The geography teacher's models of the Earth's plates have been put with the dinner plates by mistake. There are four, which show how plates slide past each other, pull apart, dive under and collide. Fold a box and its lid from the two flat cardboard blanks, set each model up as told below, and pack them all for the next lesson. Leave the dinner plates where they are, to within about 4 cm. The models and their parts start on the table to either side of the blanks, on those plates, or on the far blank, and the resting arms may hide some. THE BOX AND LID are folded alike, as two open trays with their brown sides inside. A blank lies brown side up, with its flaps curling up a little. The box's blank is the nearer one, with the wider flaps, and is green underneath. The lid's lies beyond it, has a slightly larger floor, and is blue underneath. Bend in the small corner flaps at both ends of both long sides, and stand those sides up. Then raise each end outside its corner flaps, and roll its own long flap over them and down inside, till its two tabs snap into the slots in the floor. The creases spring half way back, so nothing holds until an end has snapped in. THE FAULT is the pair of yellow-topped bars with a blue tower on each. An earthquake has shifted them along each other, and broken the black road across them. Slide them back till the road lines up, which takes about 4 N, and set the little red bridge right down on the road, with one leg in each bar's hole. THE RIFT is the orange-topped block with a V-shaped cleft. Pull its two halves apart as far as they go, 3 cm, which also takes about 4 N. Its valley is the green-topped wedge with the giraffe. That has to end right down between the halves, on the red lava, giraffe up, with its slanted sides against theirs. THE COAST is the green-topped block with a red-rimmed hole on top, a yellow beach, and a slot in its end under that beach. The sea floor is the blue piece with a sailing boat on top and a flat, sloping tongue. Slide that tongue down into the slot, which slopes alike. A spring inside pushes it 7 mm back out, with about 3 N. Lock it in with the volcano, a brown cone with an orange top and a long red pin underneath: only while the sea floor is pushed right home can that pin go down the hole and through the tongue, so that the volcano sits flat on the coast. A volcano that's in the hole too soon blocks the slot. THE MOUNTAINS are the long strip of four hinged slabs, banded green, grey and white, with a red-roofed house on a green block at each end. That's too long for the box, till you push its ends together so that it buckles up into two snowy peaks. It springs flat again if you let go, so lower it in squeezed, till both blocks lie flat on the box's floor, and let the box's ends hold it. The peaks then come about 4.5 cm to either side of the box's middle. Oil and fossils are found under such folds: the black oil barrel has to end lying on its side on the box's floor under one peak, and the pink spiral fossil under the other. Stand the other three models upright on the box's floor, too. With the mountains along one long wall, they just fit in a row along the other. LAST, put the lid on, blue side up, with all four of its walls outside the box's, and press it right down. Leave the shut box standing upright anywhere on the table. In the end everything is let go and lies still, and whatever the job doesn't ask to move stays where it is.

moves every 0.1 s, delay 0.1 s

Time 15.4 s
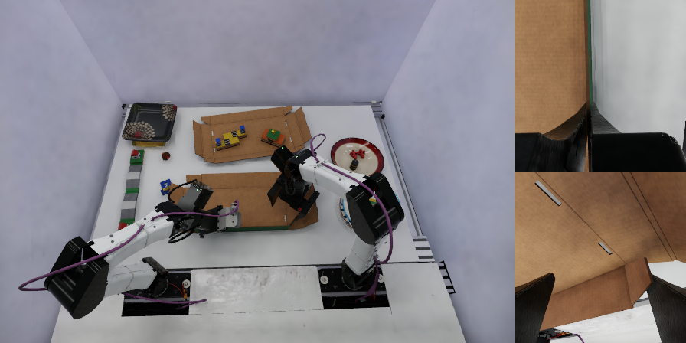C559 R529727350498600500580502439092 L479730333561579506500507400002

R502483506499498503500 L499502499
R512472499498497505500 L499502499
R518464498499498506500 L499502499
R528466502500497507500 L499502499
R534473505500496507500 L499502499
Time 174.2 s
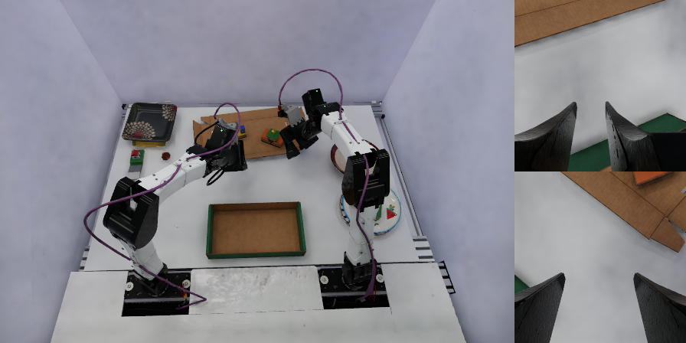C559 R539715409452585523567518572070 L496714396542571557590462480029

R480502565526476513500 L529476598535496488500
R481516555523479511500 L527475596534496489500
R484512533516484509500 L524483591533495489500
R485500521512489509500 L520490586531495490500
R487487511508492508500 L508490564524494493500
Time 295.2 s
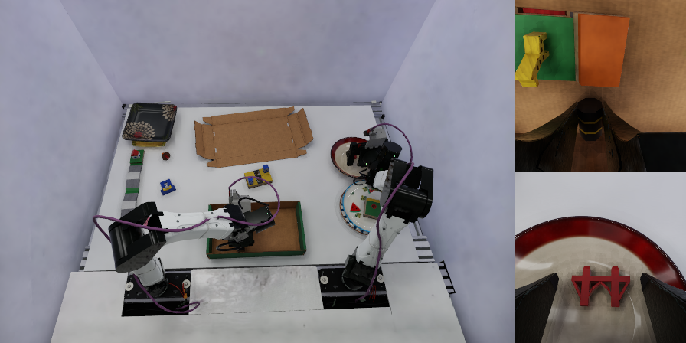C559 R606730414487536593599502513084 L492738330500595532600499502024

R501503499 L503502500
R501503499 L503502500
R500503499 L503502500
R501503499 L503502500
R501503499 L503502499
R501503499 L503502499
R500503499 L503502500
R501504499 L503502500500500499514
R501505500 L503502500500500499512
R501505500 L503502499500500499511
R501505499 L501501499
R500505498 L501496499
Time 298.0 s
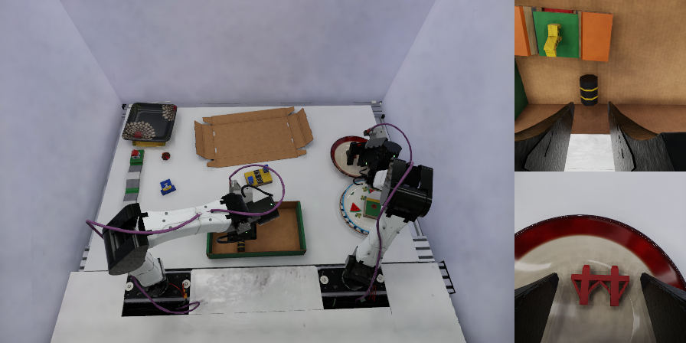C559 R606730414487535593599502513084 L494722330499595532600500503035

R500504497 L498480498
R500504498 L498482498
R500504498 L499483499
R500504498 L499483499
R500504498 L500483499
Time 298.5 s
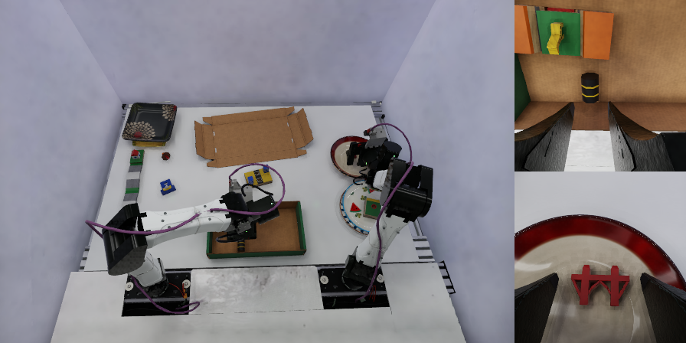C559 R606730414487535593599502513084 L493721330499595532600500503035

R500504498 L500483499
R500504498 L500483499
R500504498 L500483499
R500504498 L500483499
R500503498 L500484499
R500503498 L499490499
R500503498 L499497499
R500503498 L498501499
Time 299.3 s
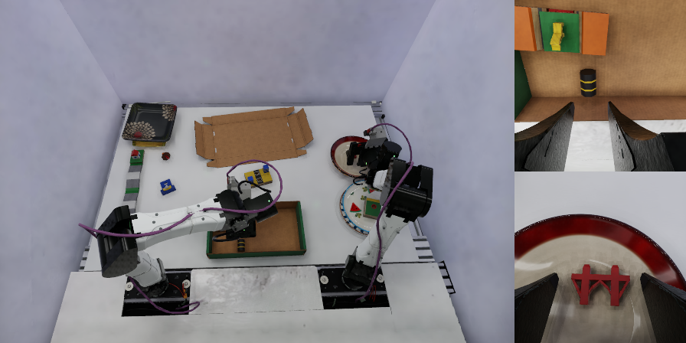C559 R606730414487535593599502513084 L494716330502594533600497503035

R500503498 L499502499
R500503498 L500502499
R500503498 L500502499
R500503498 L500502499
R500503498 L500502499
R500503498 L500502499
R500503498
R500503498
R500502498
R500502498
R500502498
R500502499499500500460
R500502499499500500460
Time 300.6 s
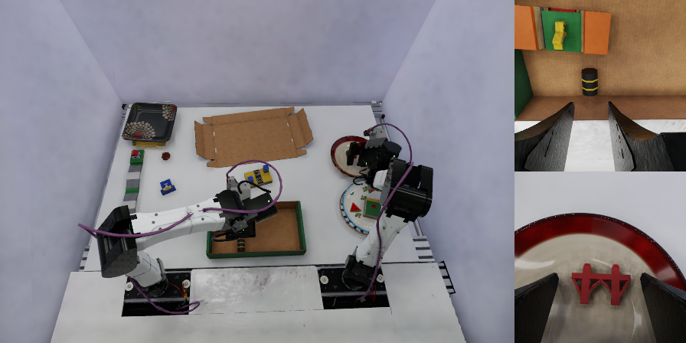C559 R606731414487536592599503512073 L493716330502594533600497503035

R499500500500499500460
R500496502502499499460
R500496502502499499460
R499496502502499499460
R499496502
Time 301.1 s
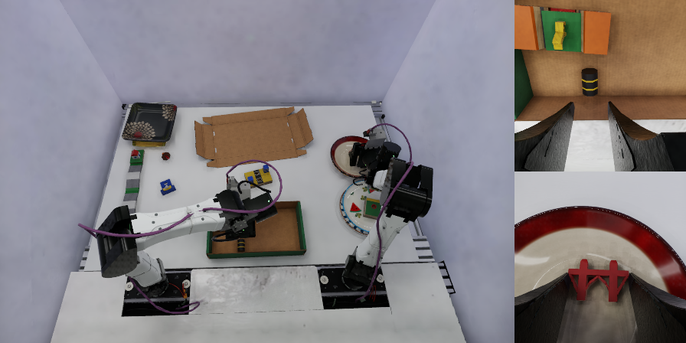C559 R606732413488538592599503512059 L493717330502594533600497503035

R500496502
R500496502
R500496502
R500496502
R500496502
R499496502
R499496502
R499496502
R500496501
R500496501
R500496502
R499496502
R499496502
R500496502
R500496501
R500496501
R499496501
R499496502
R499496502
R500496501
R500496501
R500496501
R499496501
R499496502
R499496502502499499514
R500496501502499499511
R500496501502499499510
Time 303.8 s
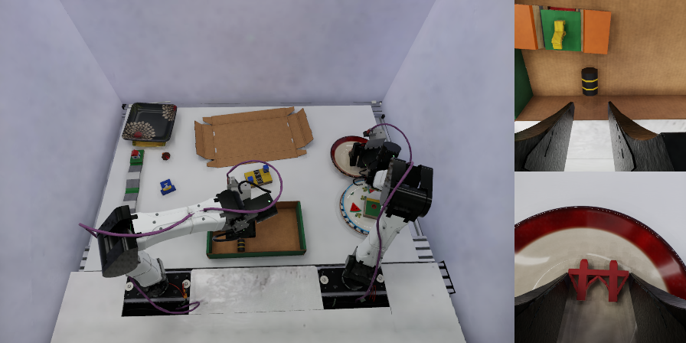C559 R606732413487538592599503512064 L493717330502595533600498502035

R501496502
R500496502
R500497502
R500496503502501499500
R499496505503502498500
R500496505503502498500
R500495505503501498500
R500496504503501498500
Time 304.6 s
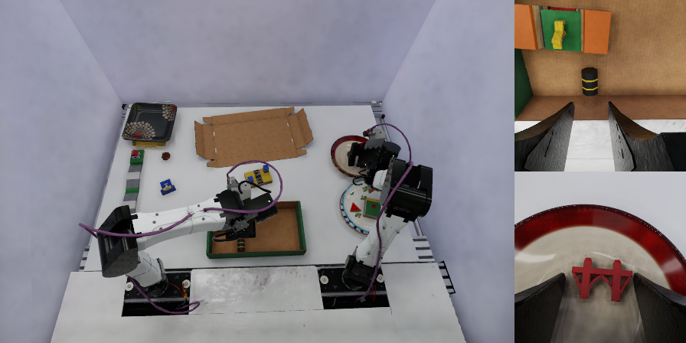C559 R605732413488538592599503512069 L493717330502595533600498502035

R500496504503501498500
R500496504503501498500
R500496504503501498500
R500496504503501498500
R500496504503501498500
R500496503503501499500
R499496502
R499496501
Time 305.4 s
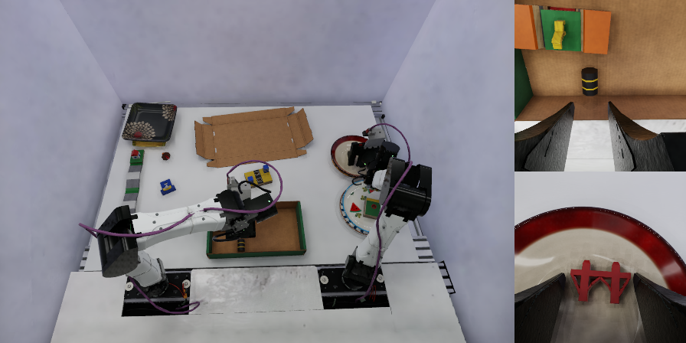C559 R606731414489537592599502511069 L493717330502595533600498502035

R499496501
R499496501
R499496501
R499496501
R499496501
R499496501
R499496501
R499497501
R499497501
R499497501
R499497501
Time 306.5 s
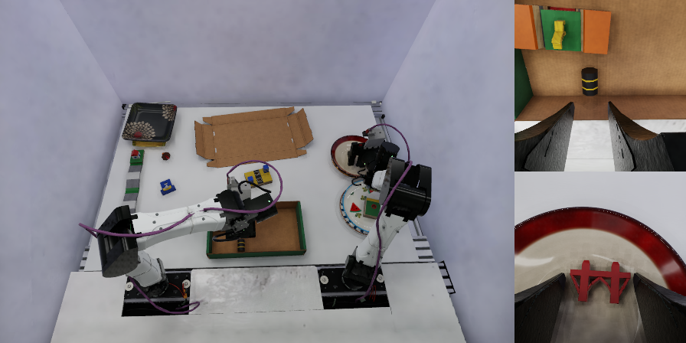C559 R606731414490536593599502510069 L493717330502595533600498502035

R499497501
R499497501
R499497502
R499497502
R499497501
R500497504
R499497506
R499497506
R499497505
R500497505
R500497505
R500497505
R500497505
R500497505
R500497504
R500497504
R500497503
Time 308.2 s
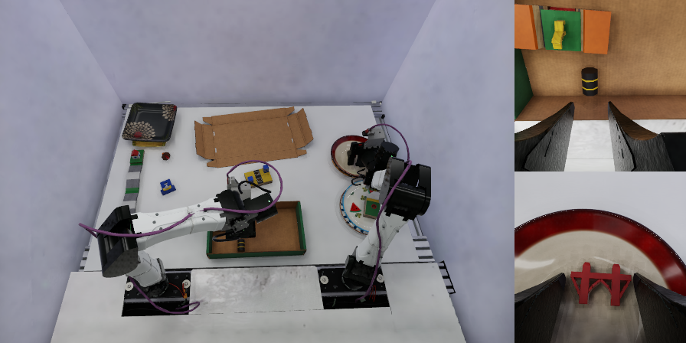C559 R606731415490536593599502510069 L493717330502595533600498502035

R500497503
R500497503
R500497502
R501497502
R501497502
R501497502
R501497501
R501498501
R501498501
R501498501
R501498501
R501498501
R501498501
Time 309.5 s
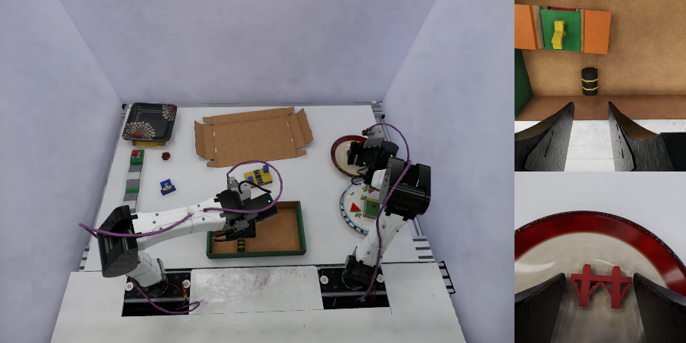C559 R605731415490536593599502511069 L493717330502595533600498502035

R501498501
R501498501
R500498500500500499460
R501498500500500499460
R500498500500500499460
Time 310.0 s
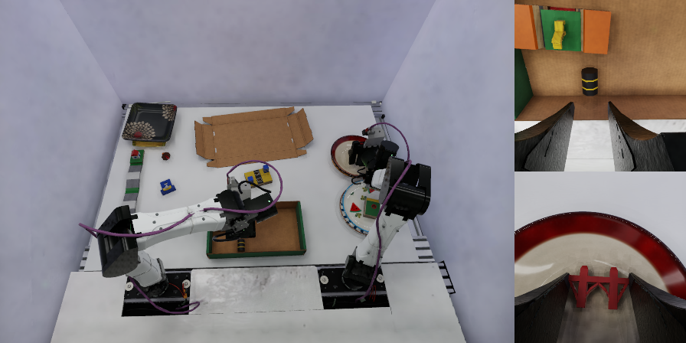C559 R605731415489536593599502510059 L493717330502595533600498502035

R500498500501499499460
R500498500501499499460
R500498500
hold
R501498500
R501498500
R501498500
R501498500
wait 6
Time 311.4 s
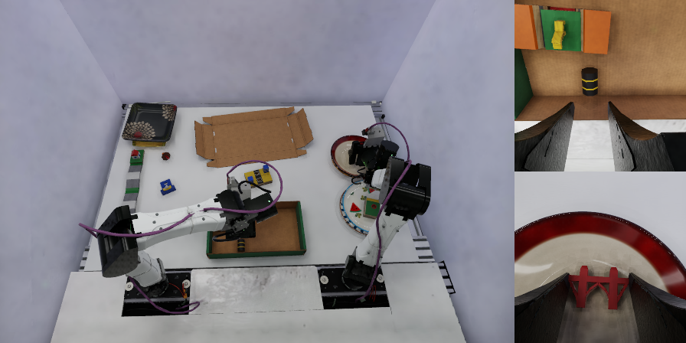C559 R606731415489536593599501511059 L493717330502595533600498502035

hold
hold
hold
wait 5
R494479498497500505490
R489457496494500509490
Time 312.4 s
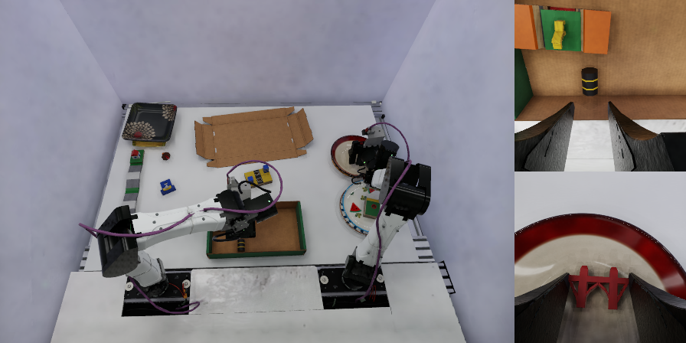C559 R605731416489536593599501511059 L493717330502595533600498502035

R480450493490501514490
R473445494489502518490
R462465490484502523490
R454492483476502528490
R451510478471503530490
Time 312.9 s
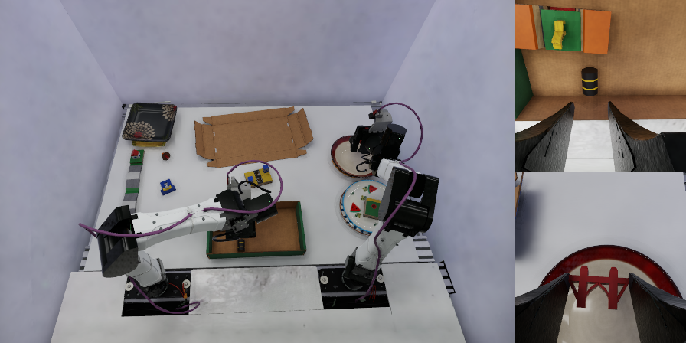C559 R598713416483541590598519510059 L493717330502595533600498502035

R451511476470505531490
R450504476471506529490
R449498478472507528490
R447496478472508527490
R447496477471509526490
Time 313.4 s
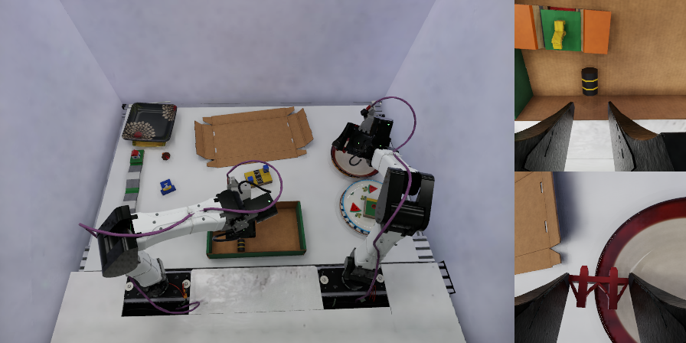C559 R581715410471560575587549494059 L493717330502595533600498502035

R446498475470510524490
R446500474468511523490
R446504474466513521490
R447507474465514519490
R448511474463516516490
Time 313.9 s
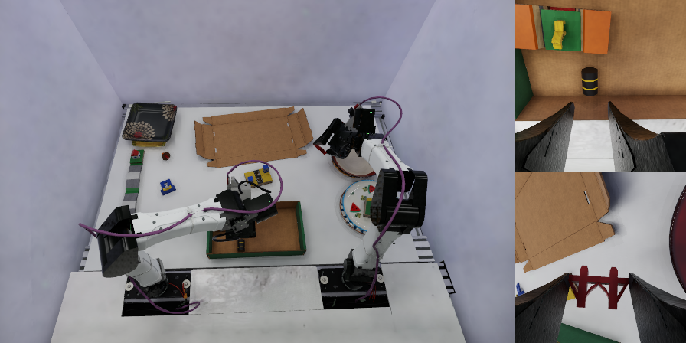C559 R560711405460571559570565470059 L493717330502595533600498502035

R450513472461517514490
R451512472461518511490
R451511472461519508490
R450511471461519506490
R450511470460520504490
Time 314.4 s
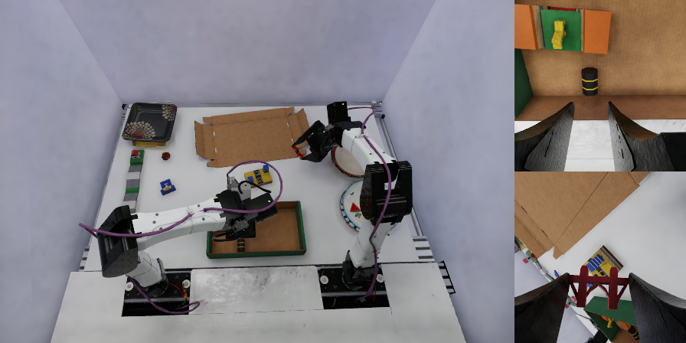C559 R539711399456582537554557438059 L493717330502595533600498502035

R449512468460521501490
R448512467460522498490
R447514466460522496490
R447516465460522493490
R461523468465520492490
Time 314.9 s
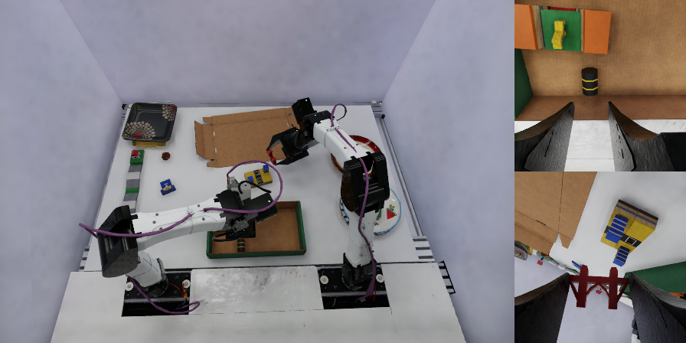C559 R517711394456588515540534415059 L493717330502595533600498502035

R474530471470517491490
R493532476478513491490
R502529484484510492490
R506525488489506493490
R506527488491504494490
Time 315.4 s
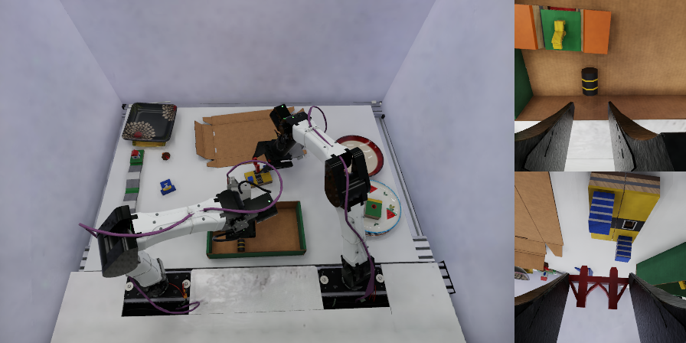C559 R506717389460592501528513405059 L493717330502595533600498502035

R506531487492503494490
R507536486492502494490
R507532485492502494490
R506525486492501494490
R506519486492501494490
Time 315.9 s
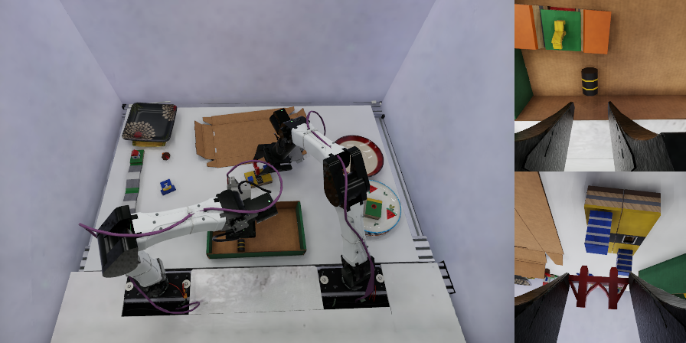C559 R506723390460592501526512404059 L493717330502595533600498502035

R507516486492501494490
R507516486492501494490
R507515486492501494490
R507515486492501494490
R507515486492501494490
R507515486492501493490
R507515486492501493490
R506514487493501494490
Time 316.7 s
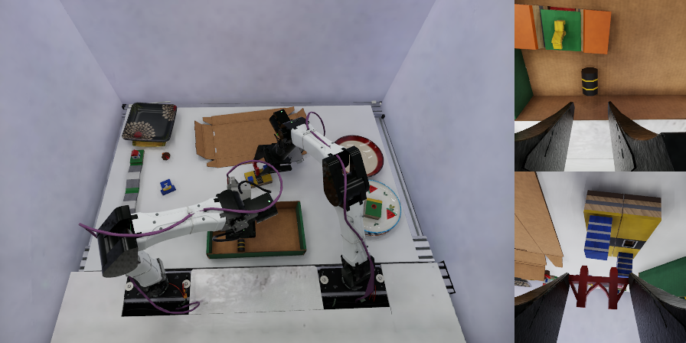C559 R506724390461592500526511404059 L493717330502595533600498502035

R505510487494501495490
R505508487494501495490
R505508487494501495490
R505508486494501495490
R505508486494500496490
R505508486494500496490
R505508486494500496490
R505508486494500495490
R505508486494500495490
R505508486494500495490
R505508486494500496490
R505508486494500496490
R504508487494500496490
R504508488494500496490
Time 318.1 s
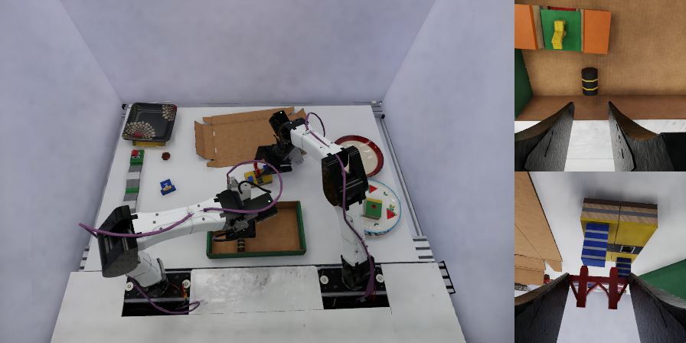C559 R506725390462592500525510404059 L493717330502595533600498502035

R504507488495500496490
R504507489495500497490
R504507489495500497490
R504507489495500497490
R504509490495501497490
R504511490495501497490
R504513490495501497490
R505515490494501497490
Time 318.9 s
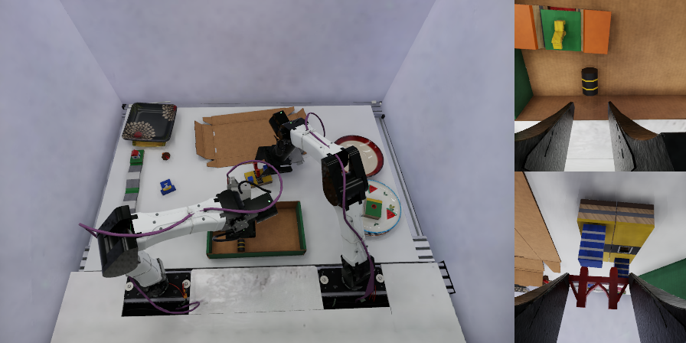C559 R506725389462593499525509404059 L493717330502595533600498502035

R505515491495501497490
R504516492495501498490
R504515492495501498490
R504512492496501498490
R504510493496501498490
